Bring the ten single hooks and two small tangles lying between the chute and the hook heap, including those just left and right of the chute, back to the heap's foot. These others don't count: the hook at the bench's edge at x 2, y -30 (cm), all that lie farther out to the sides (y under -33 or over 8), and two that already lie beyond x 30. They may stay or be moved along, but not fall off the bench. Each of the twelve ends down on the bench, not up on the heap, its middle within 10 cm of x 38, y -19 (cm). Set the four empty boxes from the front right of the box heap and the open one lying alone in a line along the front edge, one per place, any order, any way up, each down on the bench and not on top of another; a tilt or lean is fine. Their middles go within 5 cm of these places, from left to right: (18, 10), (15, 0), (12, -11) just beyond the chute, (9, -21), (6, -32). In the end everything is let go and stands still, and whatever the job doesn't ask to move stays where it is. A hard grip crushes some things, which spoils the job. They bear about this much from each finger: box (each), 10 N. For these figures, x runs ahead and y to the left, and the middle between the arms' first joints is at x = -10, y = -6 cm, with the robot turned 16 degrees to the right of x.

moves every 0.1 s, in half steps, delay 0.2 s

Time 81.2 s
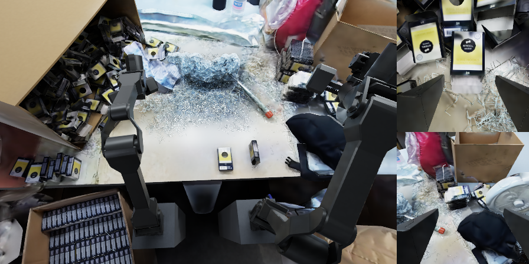C565 R594607337538559571588500453085 L429682378460583538581513557065

L492514506
L478542520496500500500
L474550524
L484530514
L496508504
hold
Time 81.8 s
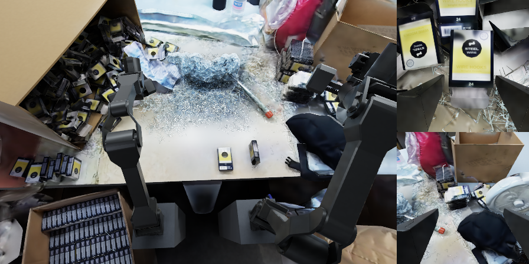C565 R594607337538559571588500453085 L425689381460584536581514557065

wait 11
L500500500500502500486
L500500500498502500486
hold
hold
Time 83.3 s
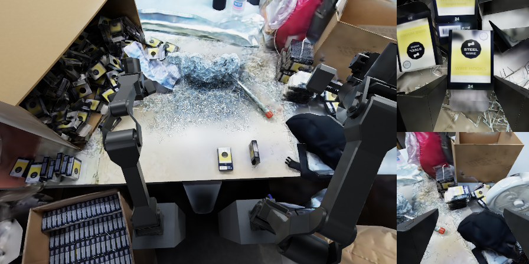C565 R594607337538559571588500453085 L425689381460584536581514556052

hold
hold
L504490494
L508478490
L512470482
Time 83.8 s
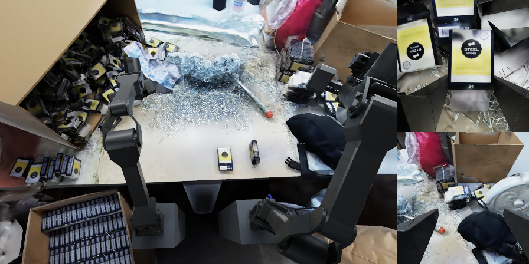C565 R594607337538559571588500453085 L425689381460584536581514556052

L516464480
L521452470
L525442462
L518460476
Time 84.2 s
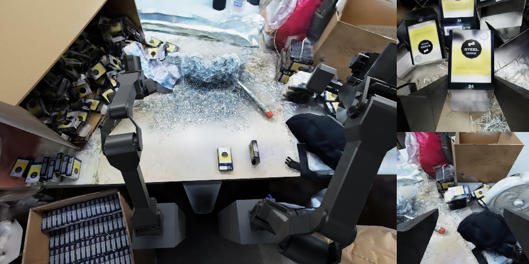C565 R594607337538559571588500453085 L428682376460584536582515556052

L506486492
hold
hold
hold
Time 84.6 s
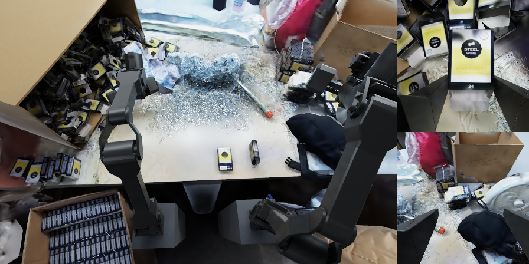C565 R594607337538559571588500453085 L430676373460584536582515556052

hold
L512500498
L548498489500506498500
L596498476502514494500
L637500458500520490500
L663504435500524490500
L674506409498528488500
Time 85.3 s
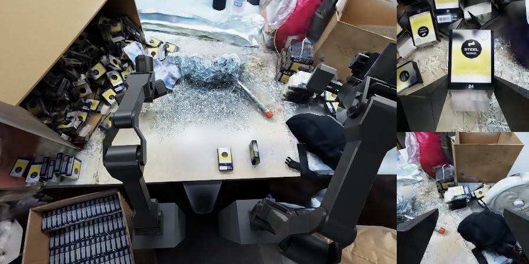C565 R594607337538559571588500453085 L447676369466585539586512550052

L672514383496530488500
L658520363496532488500
L635526350496532488500
L607530346494530490500
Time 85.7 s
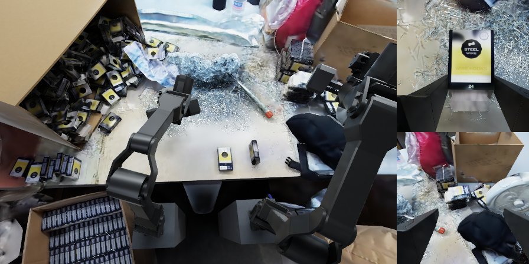C565 R594607337538559571588500453085 L476678350479588543594507534052

L579534353494528492500
L554534369494524492500
L530532389494520494500
L517524418494516496500
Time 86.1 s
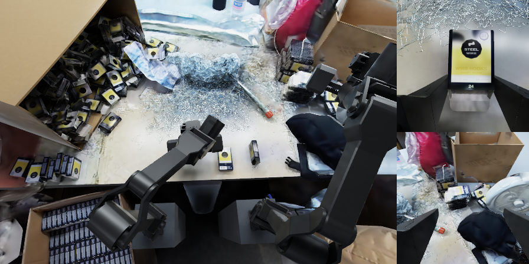C565 R594607337538559571588500453085 L497684318494591542599501511052

L507514452498510498500
L504506482
hold
hold
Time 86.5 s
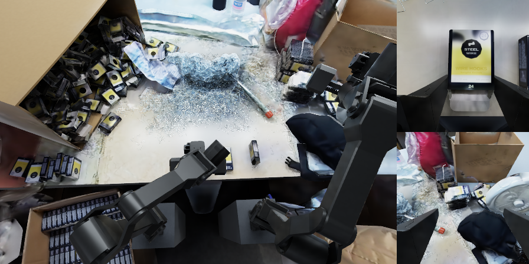C565 R594607337538559571588500453085 L499687307499591540600499504052

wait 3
L500508500
L500522500
L500528500
L500516500
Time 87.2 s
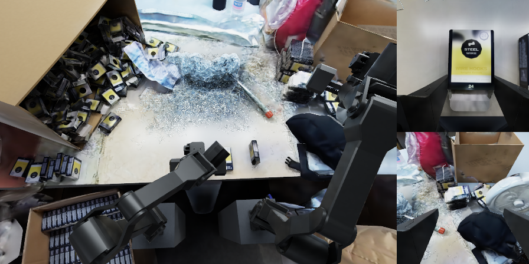C565 R594607337538559571588500453085 L499689307499591541600499504052

L500504500
hold
hold
hold
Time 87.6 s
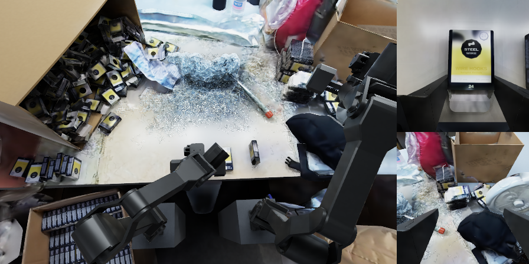C565 R594607337538559571588500453085 L499691307499591541600499504053

L500502500498500500514
L500502500498500500514
L502500500500500500507
hold
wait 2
